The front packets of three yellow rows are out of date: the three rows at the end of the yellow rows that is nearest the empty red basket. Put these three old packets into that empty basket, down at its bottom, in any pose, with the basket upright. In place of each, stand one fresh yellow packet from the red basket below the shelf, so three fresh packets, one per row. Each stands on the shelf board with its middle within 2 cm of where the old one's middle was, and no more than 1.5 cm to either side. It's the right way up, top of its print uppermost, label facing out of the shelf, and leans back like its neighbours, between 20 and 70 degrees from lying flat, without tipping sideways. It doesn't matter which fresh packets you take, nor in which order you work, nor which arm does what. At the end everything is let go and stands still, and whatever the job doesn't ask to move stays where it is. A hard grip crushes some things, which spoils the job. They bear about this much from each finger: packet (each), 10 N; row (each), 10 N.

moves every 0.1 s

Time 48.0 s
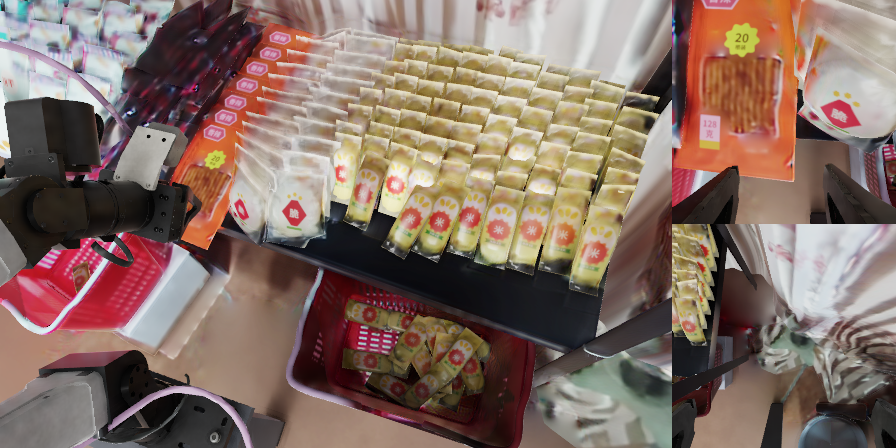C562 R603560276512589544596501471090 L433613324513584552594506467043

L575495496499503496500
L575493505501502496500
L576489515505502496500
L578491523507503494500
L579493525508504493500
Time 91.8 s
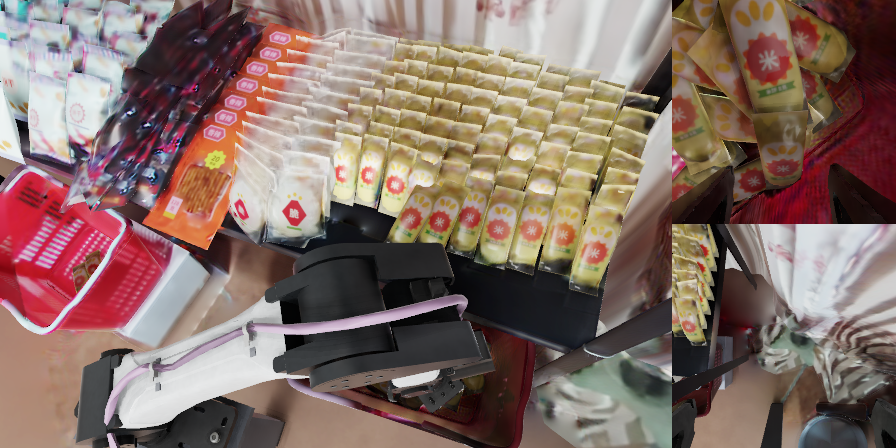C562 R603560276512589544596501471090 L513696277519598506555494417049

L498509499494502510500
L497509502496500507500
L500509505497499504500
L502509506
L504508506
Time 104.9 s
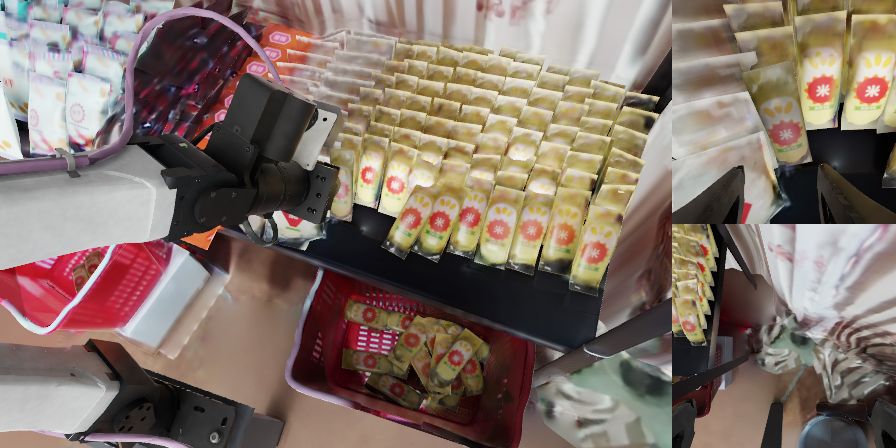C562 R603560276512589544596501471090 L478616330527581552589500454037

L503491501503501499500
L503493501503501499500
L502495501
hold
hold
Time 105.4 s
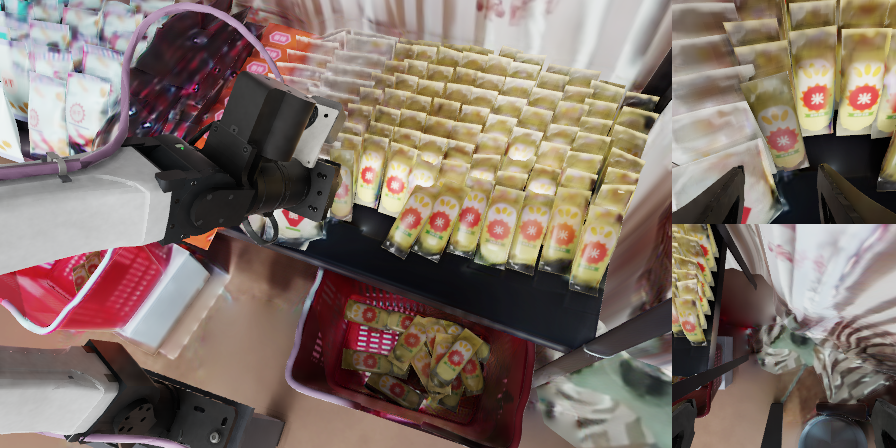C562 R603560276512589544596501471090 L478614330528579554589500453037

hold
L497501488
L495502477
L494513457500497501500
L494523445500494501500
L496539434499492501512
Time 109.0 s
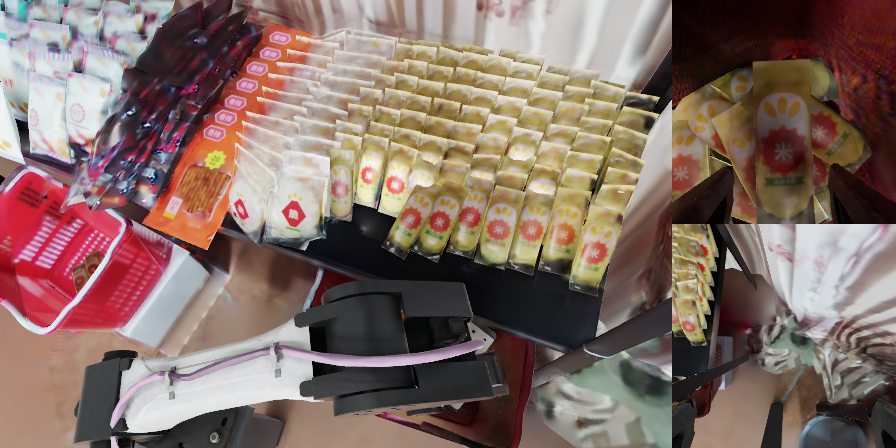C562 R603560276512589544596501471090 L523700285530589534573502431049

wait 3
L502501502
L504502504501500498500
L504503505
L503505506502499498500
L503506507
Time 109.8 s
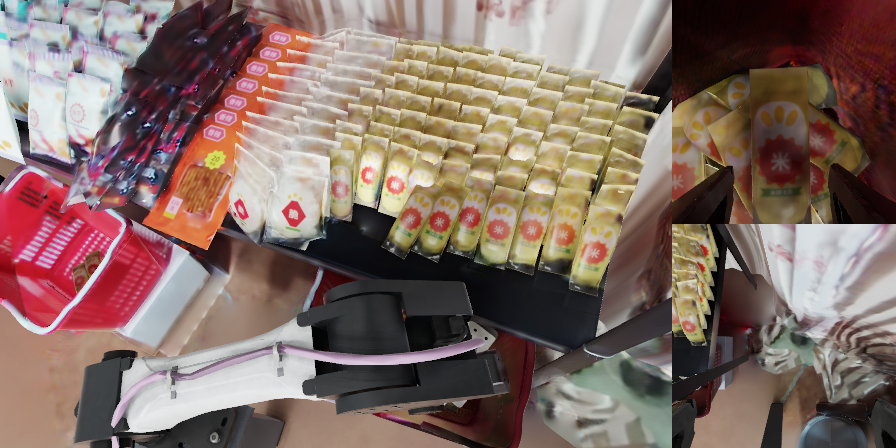C562 R603560276512589544596501471090 L524701285531589534573501432049

L504504507502499498500
L504504508
L505504508
L505505507
L504505507
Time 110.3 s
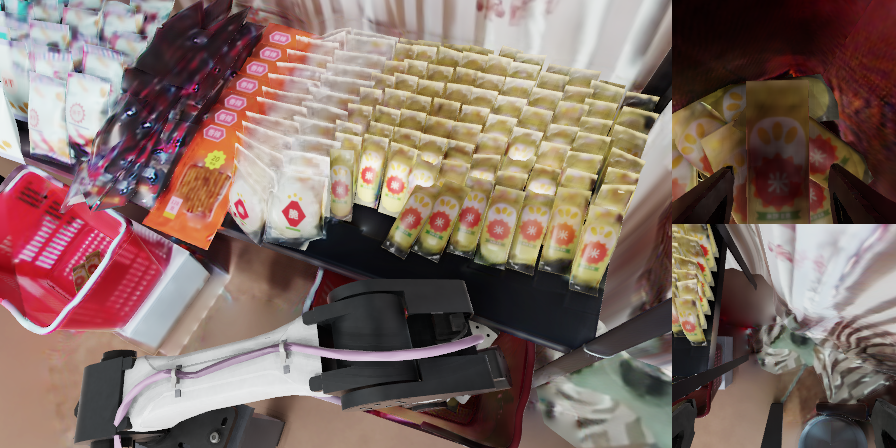C562 R603560276512589544596501471090 L526703287532588535574500432049

L503506507
L501506506
L501507506
L501507506
L502506506
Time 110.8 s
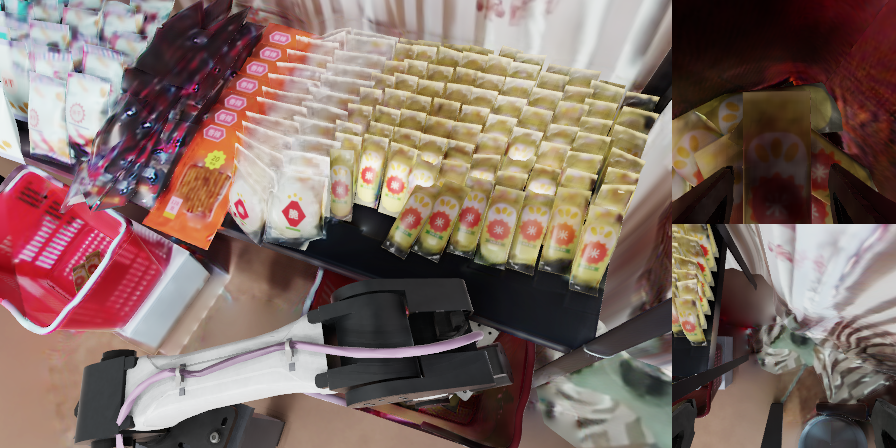C562 R603560276512589544596501471090 L527705288532588535574500433049

L502506506
L501507505
L499507504
L498507504
L498507504
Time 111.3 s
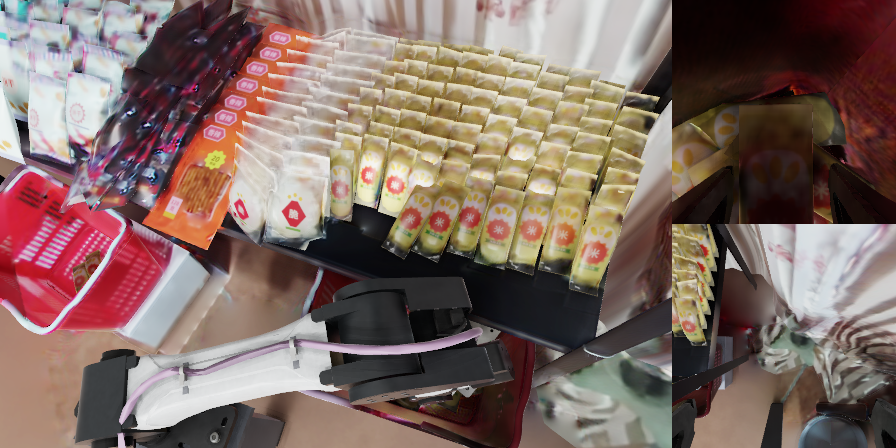C562 R603560276512589544596501471090 L528707290533588536574500433049

L499506504
L499504503
L498503502
L498502501
L498502501
L497502501
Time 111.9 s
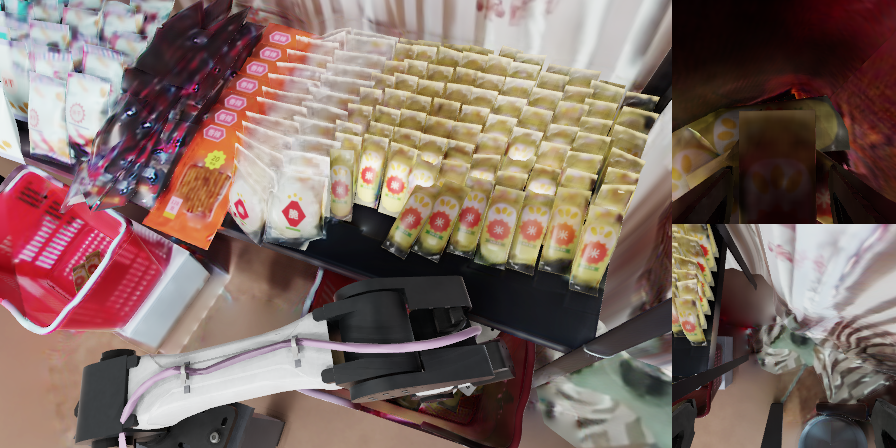C562 R603560276512589544596501471090 L529708291533588536574500433049

L498502501
L498502501
hold
hold
hold
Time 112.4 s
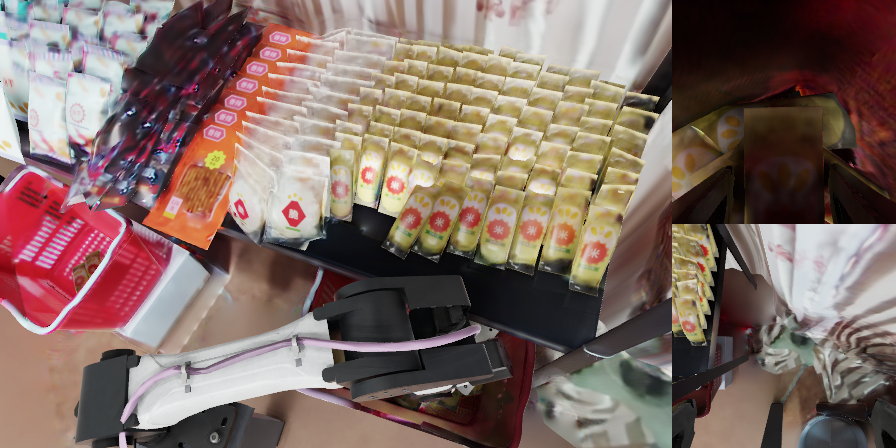C562 R603560276512589544596501471090 L528709291532588536573501432049

hold
L501499500500500499483
L501499500500500499483
L501499500500500499490
hold
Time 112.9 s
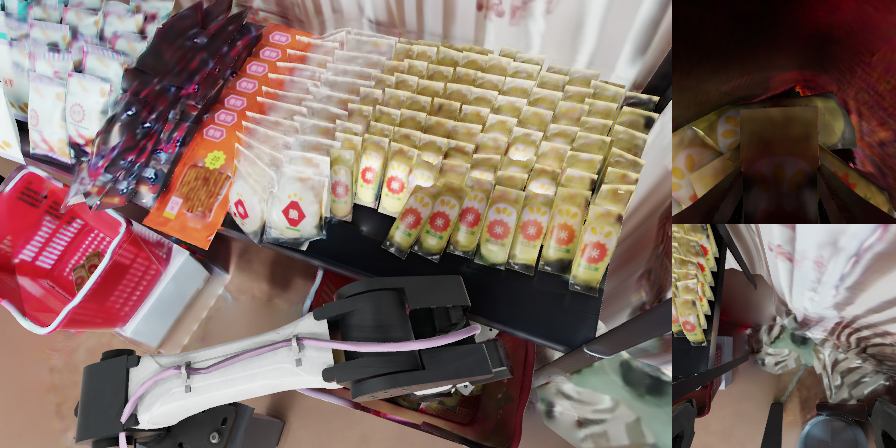C562 R603560276512589544596501471090 L528709291532588536573501432034

hold
hold
hold
hold
hold
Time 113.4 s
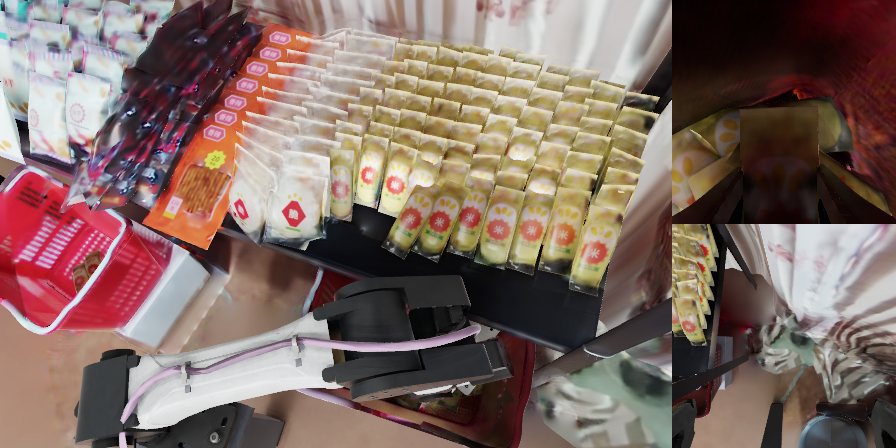C562 R603560276512589544596501471090 L528708291533587536573500432034

hold
hold
hold
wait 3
L496492496
L491485492
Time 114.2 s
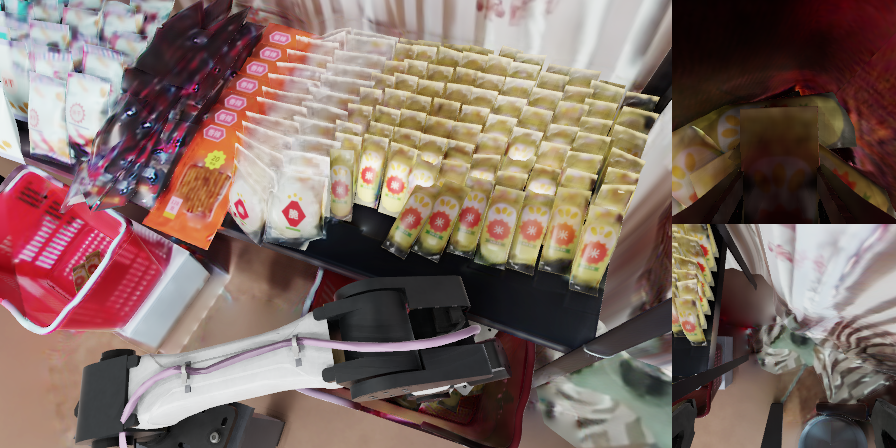C562 R603560276512589544596501471090 L528708291533587536573500432034

L480474491501497500500
L478463492503495498500
L479455498504492494500
L483451503506489491500
L479450509508487490500
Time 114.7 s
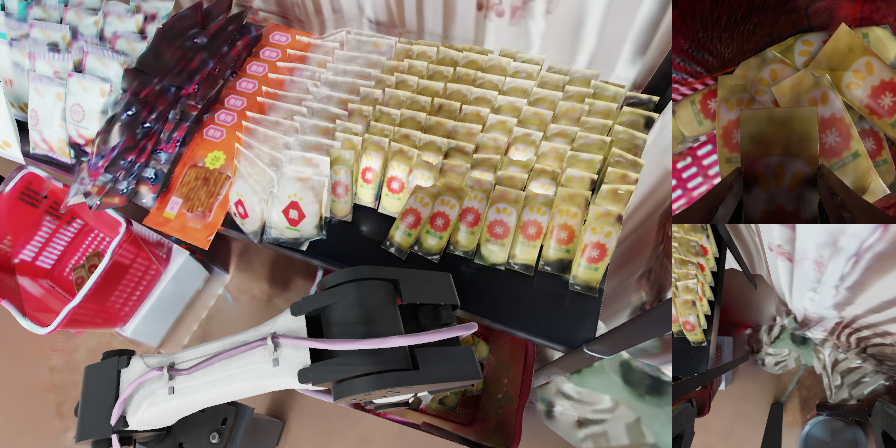C562 R603560276512589544596501471090 L508699288525589538577505437034

L474450511509485490500
L471449511510485490500
L471448512511485489500
L476446511512485488500
L481445509514486488500
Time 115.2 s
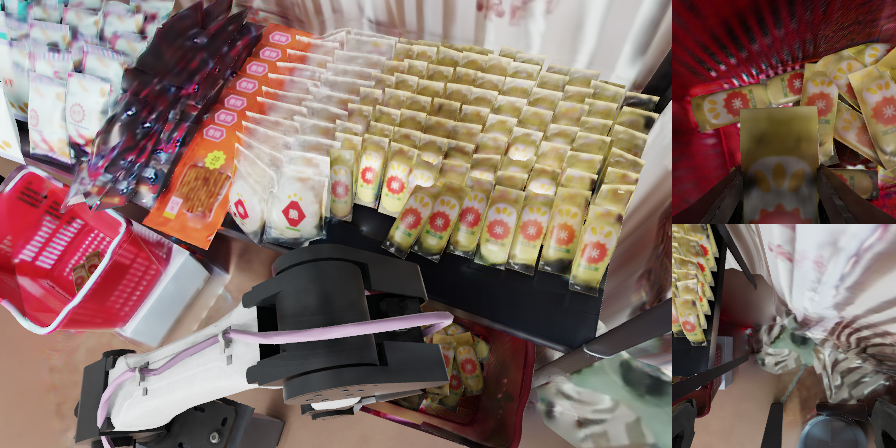C562 R603560276512589544596501471090 L490682290522584549586507450034

L485439506516487488500
L485435504518487488500
L487429502521487488500
L487426501522487490500
L488424503524488492500
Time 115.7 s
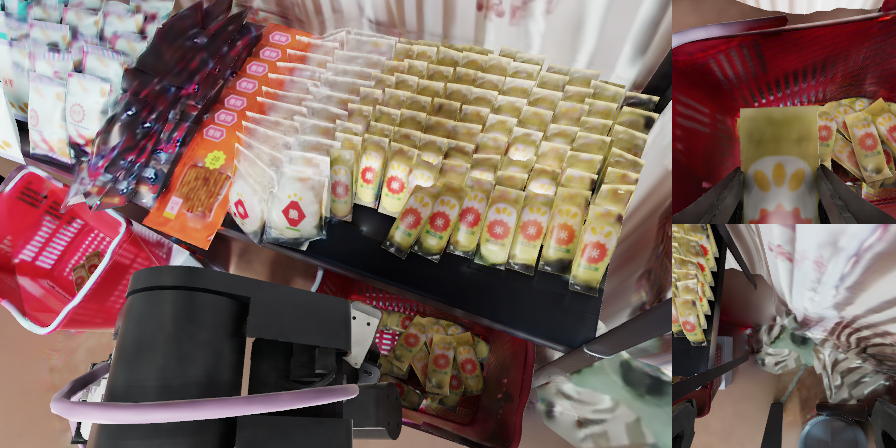C562 R603560276512589544596501471090 L485657288527570566591503460034

L487422506524488493500
L487424516523489496500
L486426525522491499500
L490435540518494501500
L494442551515497502500
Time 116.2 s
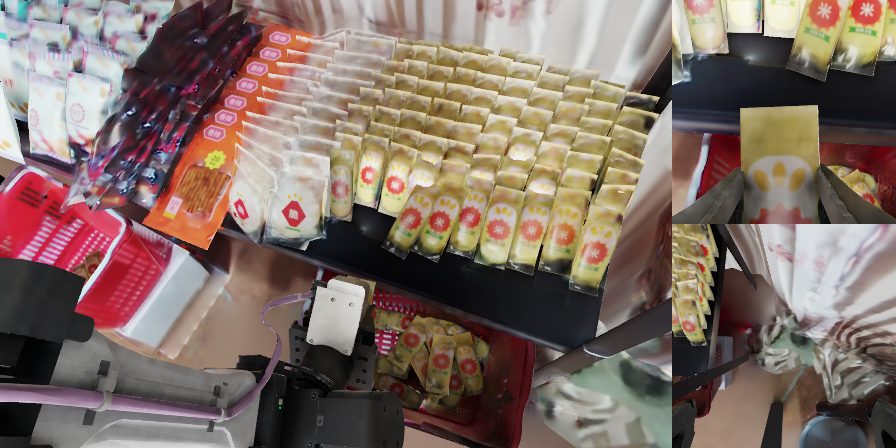C562 R603560276512589544596501471090 L486630295527552581595498470034

L498454562514500503500
L508460564513505502500
L517467562513510499500
L523469559515513495500
L527476554516515493500
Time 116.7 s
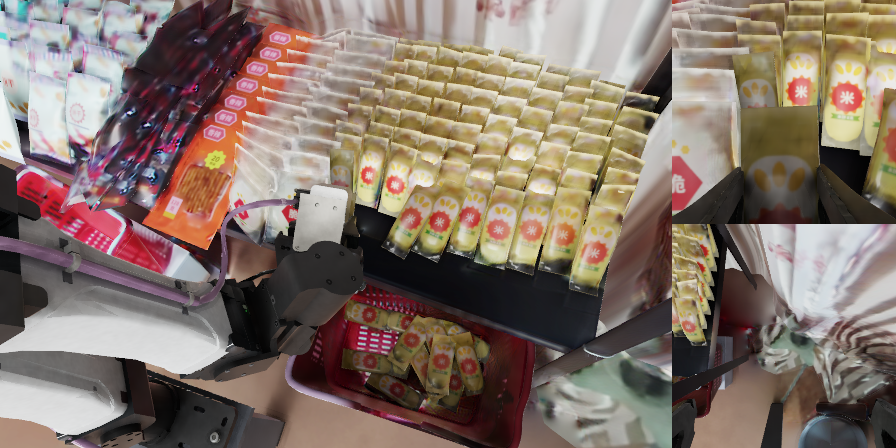C562 R603560276512589544596501471090 L483622321522543588596504473034

L529479552518515491500
L531479542516513490500
L534477535515511489500
L532472521513509489500
L523475512509506491500
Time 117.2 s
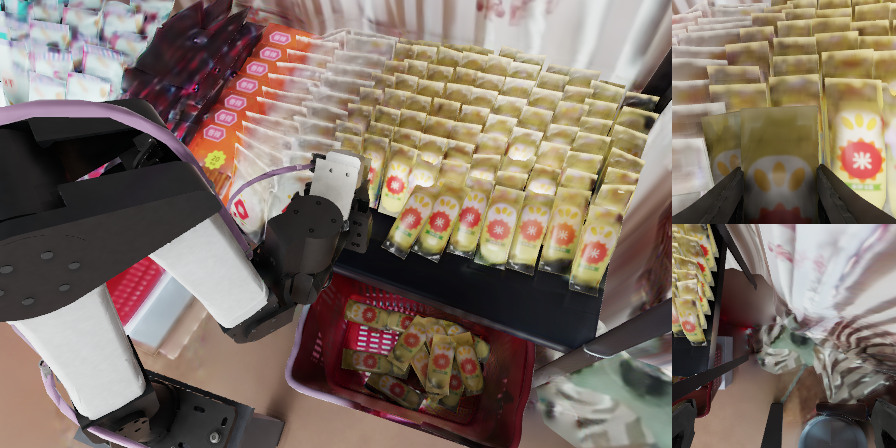C562 R603560276512589544596501471090 L488623335532533589593504464034

L514480505506504493500
L510483504505502494500
L509484504504502495500
L508486504504501495500
L507488503503501496500
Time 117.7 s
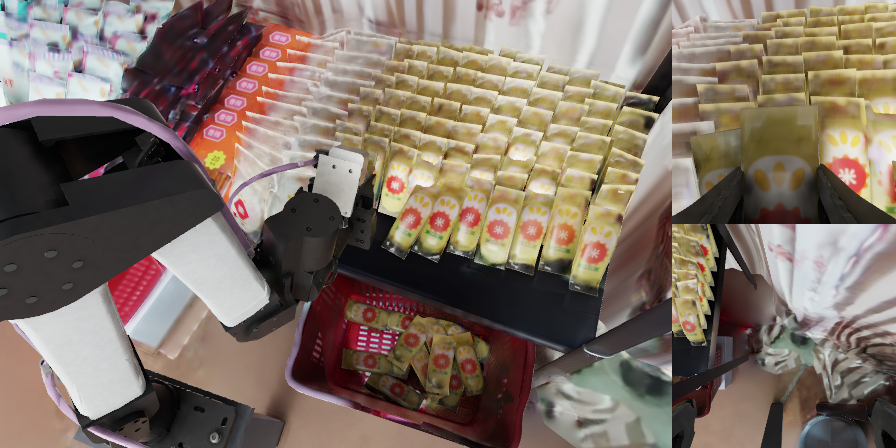C562 R603560276512589544596501471090 L490620336536529589592503462034

L505490503503500497500
L503494501
L501496500
L500498500
hold
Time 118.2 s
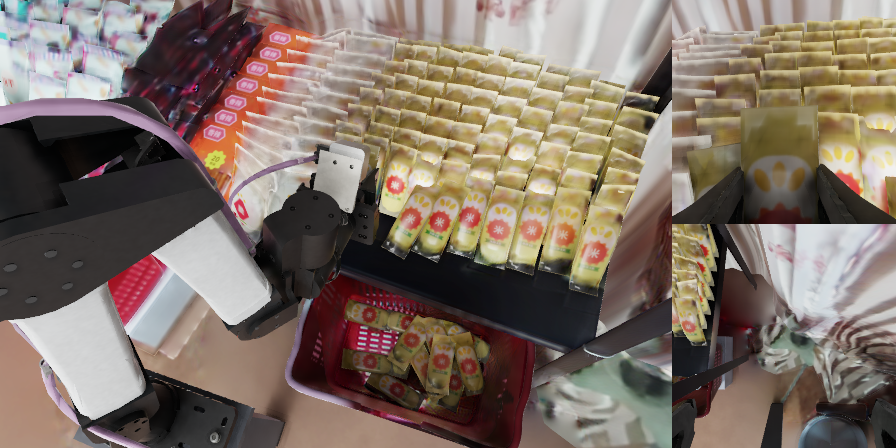C562 R603560276512589544596501471090 L491618336536526589592501462034

hold
L501505501
L501511502499499501500
L501517502
L499524501
L498524500
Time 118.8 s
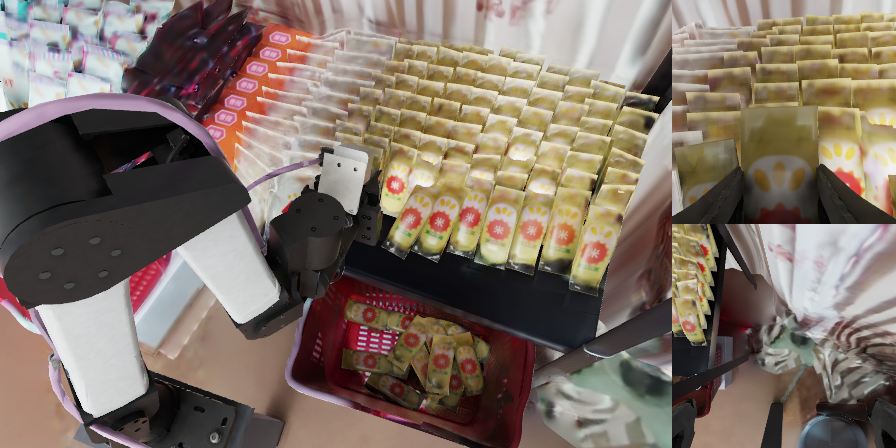C562 R603560276512589544596501471090 L492621337536526589592501462034

L498521500
L499516500
L498515500
L498512499
L497509499
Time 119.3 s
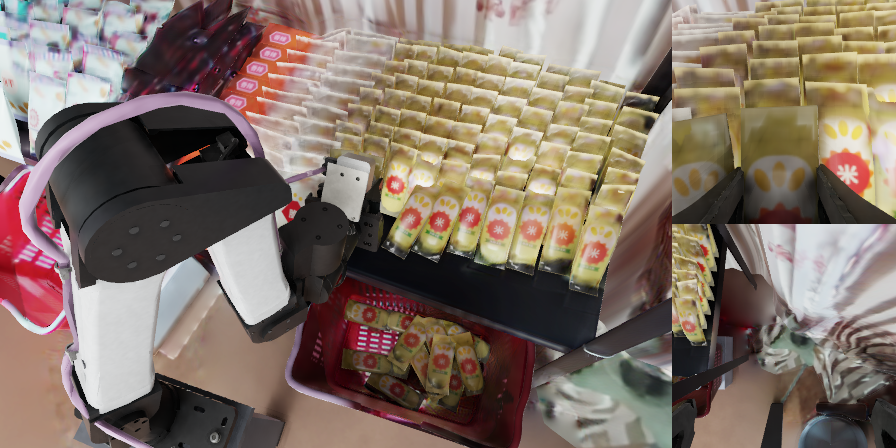C562 R603560276512589544596501471090 L492626337536526589592502462034

L498507499
L497507499
L497509499
L497509499
L497509499
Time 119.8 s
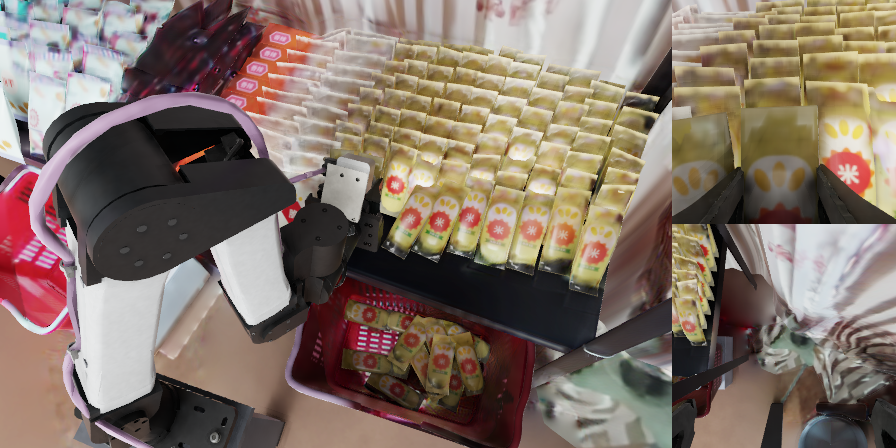C562 R603560276512589544596501471090 L492626337536526589593502462034

L498506499
L499503500
hold
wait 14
L499501499500500500505
L499501499500500500505
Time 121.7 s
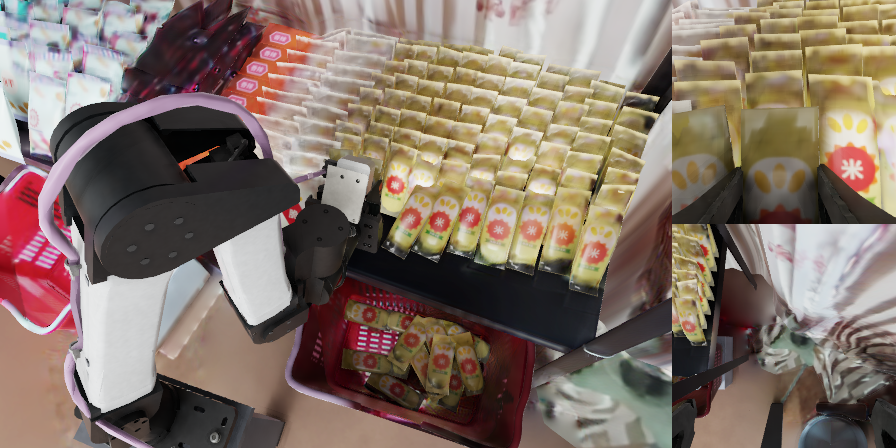C562 R603560276512589544596501471090 L492627337536527590593502463035

hold
hold
hold
hold
L496497493
L493493487499500501500
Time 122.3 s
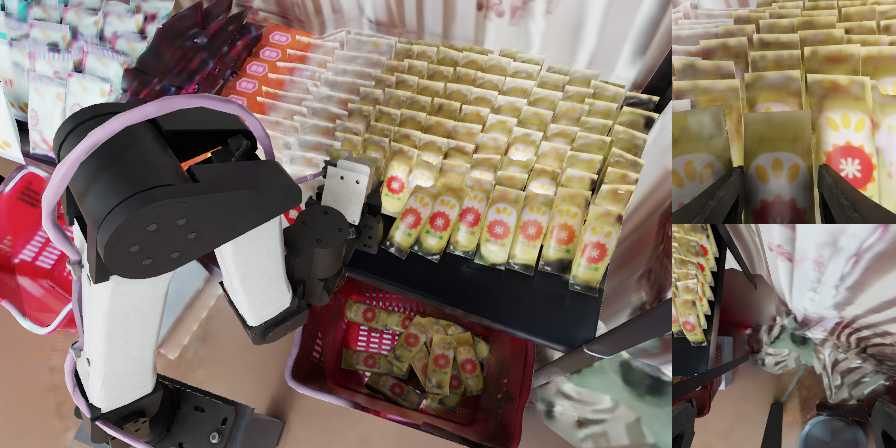C562 R603560276512589544596501471090 L491627336536527589593502462038

L490485483487502507500
L490475484476504511500
L494468486467507514500
L493483484457510520500
L489510479452512527500
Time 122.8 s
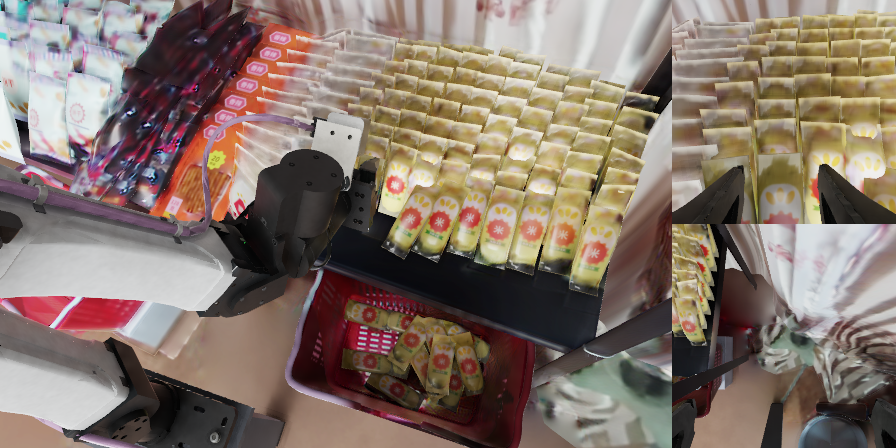C562 R603560276512589544596501471090 L491612335536545581591500459038

L485516472450513528500
L485510471461510521500
L487505473473508513500
L489508475483506507500
L492506482489504504500
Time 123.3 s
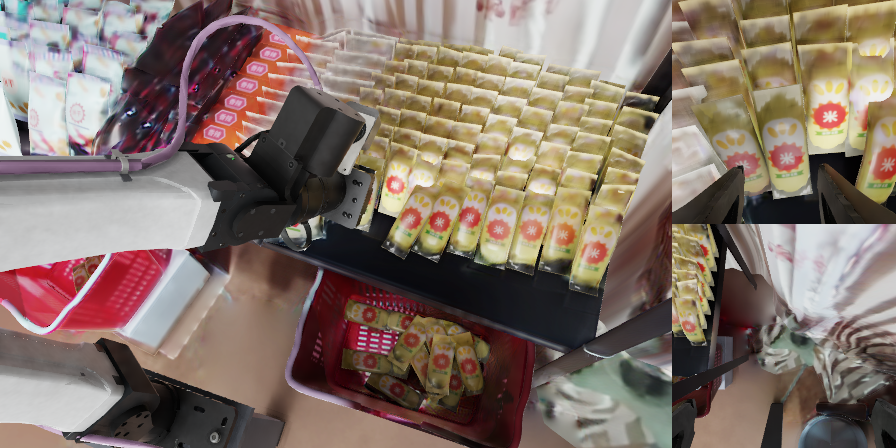C562 R603560276512589544596501471090 L487616329528578556587503452038

L498497491495502500500
L502492497498502497500
L504489500500501496500
L505488502501501496500
L505489502502501497500
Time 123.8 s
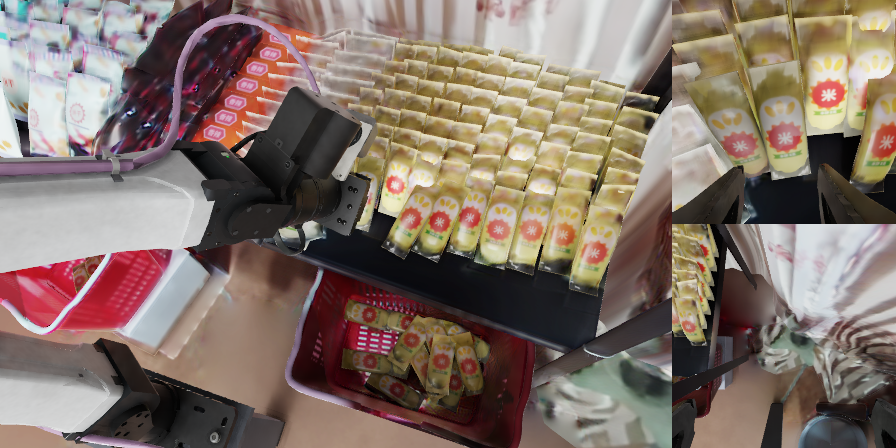C562 R603560276512589544596501471090 L487616327528580552587502450038

L504492503
L502495502
L501498502
L501499501
L500499501
L499499491
L498500481500501501500
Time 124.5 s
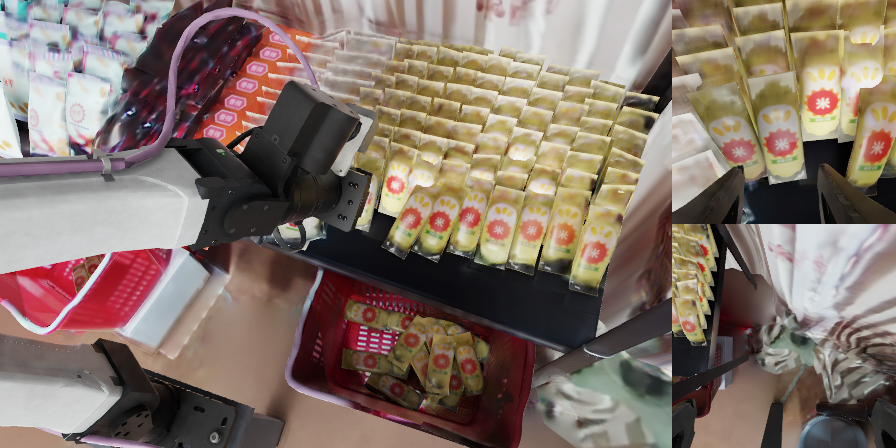C562 R603560276512589544596501471090 L488614327531579554587500450038

L499508462498502503512
L498522446496502506512
L498539433494501509506
L498548429493500511500
L500551434495498511500
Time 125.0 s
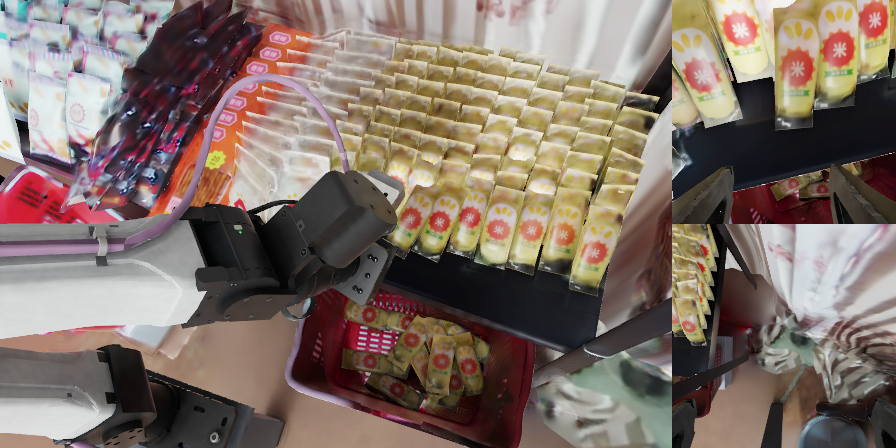C562 R603560276512589544596501471090 L493620304533582547581501441049

L502554441496497511500
L503559448497496511500
L507559452498497509500
L513560456498498508500
L521558459499499507500
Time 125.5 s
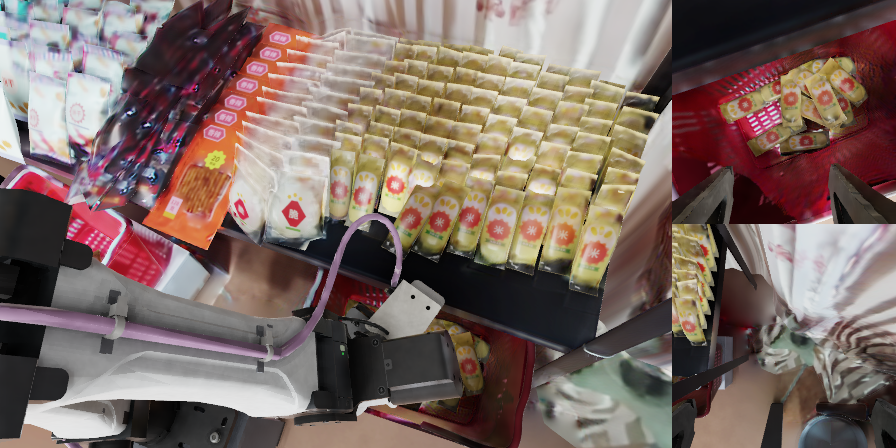C562 R603560276512589544596501471090 L497641283522589539577509437049

L523554468500499504500
L519551475500499503500
L507543487501498503500
L501536493501498503500
L496523497502499503500
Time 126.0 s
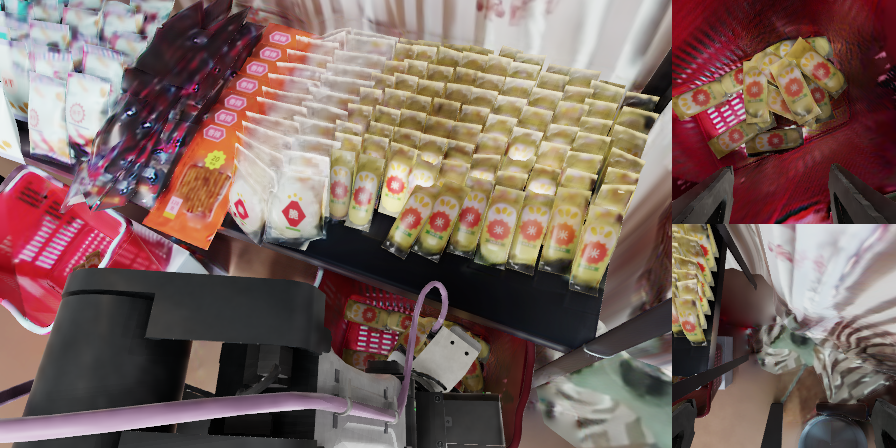C562 R603560276512589544596501471090 L508659273520591537576509436049

L493515498502499503500
L490510499502499503500
L488509499502500504500
L485510500502500505500
L485510500502500505500
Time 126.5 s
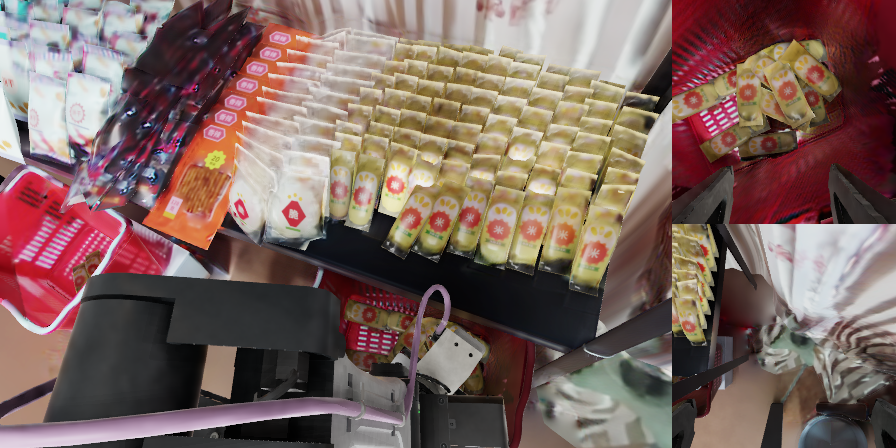C562 R603560276512589544596501471090 L509660272522590536577507436049

L485509500502500505500
L487507501502500504500
L490504502502500503500
L494501502
L498500501
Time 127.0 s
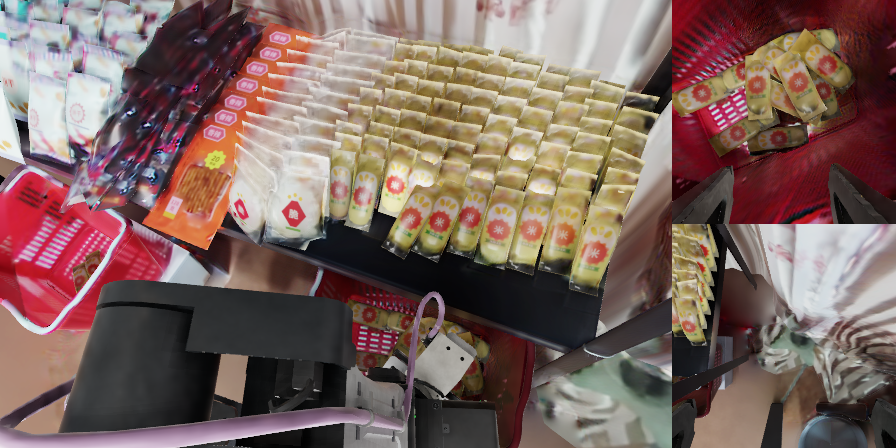C562 R603560276512589544596501471090 L506662272519591538576511436049

hold
hold
hold
L497510502496493500500
L495519505493487500500
L498537510488478498500
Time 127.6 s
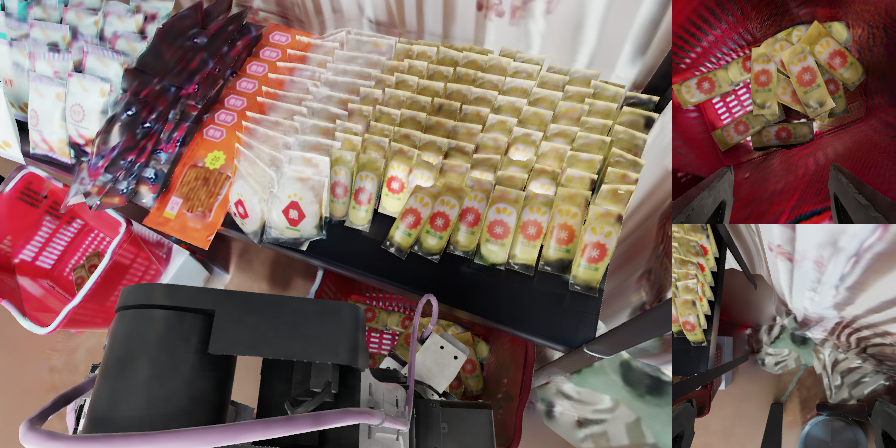C562 R603560276512589544596501471090 L503666273514592538580512441049

L505548513484472495500
L518554514486472490500
L528554512488476488500
L538552510493483486500
L544549512496487486500
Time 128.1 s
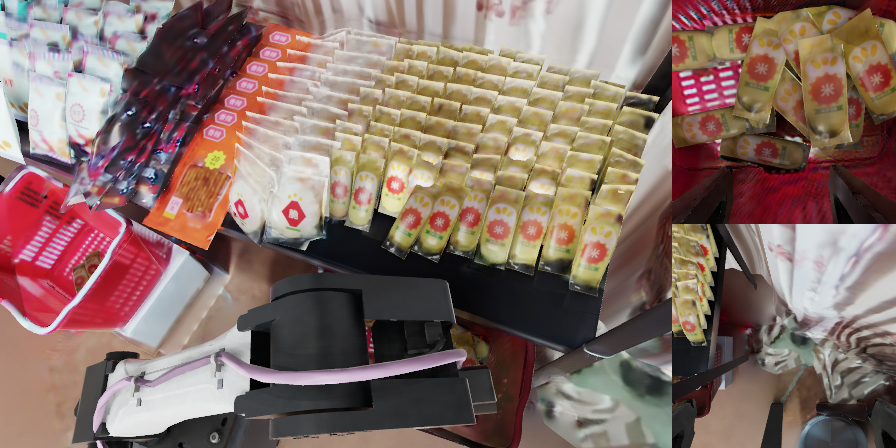C562 R603560276512589544596501471090 L505687279507595531593505465049

L539539511498491488500
L531529511499494491500
L520514508499496493500
L513505506498498495500
L508501504498498497500
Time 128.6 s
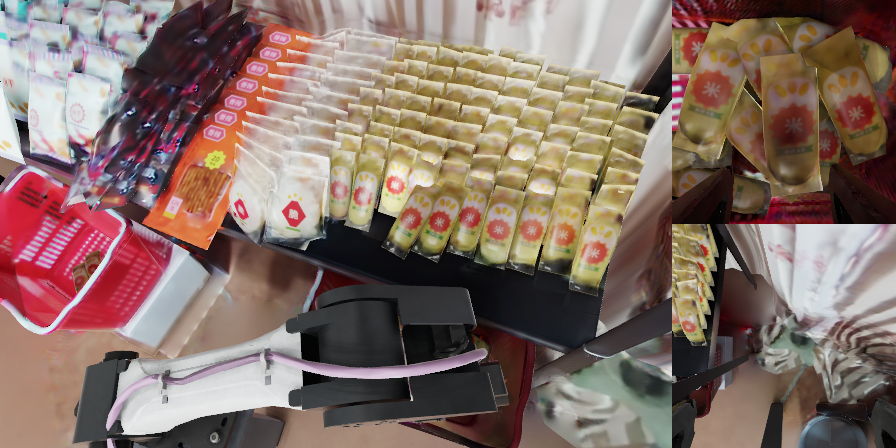C562 R603560276512589544596501471090 L514699281513594532596496471049

L506500503498499497500
L506500503498499497500
L506500502498499498500
L504501502
L504501500
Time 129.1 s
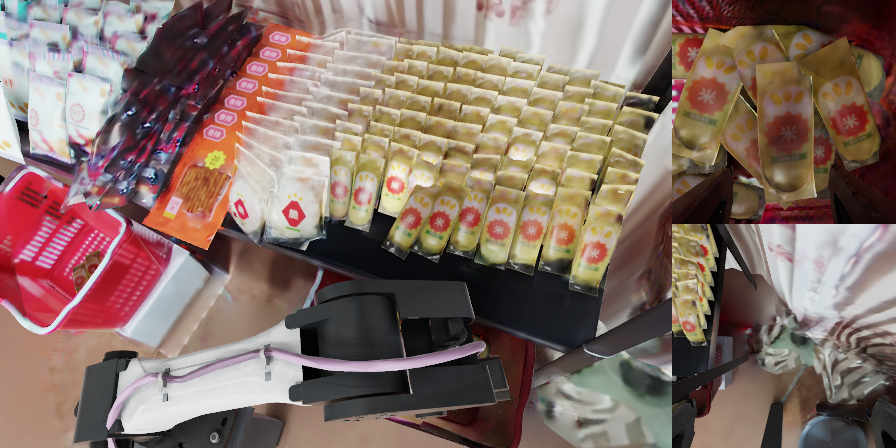C562 R603560276512589544596501471090 L516698283515594532596494472049

L502501499
hold
hold
hold
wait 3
L500502502501500500493
